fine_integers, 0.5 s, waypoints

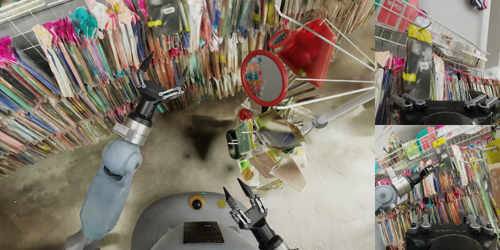R 197 -99 680, 86 50 -1, 47 -81 -34, 52. L 534 66 801, 87 -46 19, -49 -87 12, 103. Camera 187 30 1536, 22 -1 -98, -3 -100 0
19703,-9895,67975,-18766,-1712,-16987,5168,53450,6580,80072,17223,-3182,20206,10313

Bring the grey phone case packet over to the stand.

19857,-9808,68077,-18779,-1675,-17016,5226,56302,7769,82884,19405,-1362,21252,10352
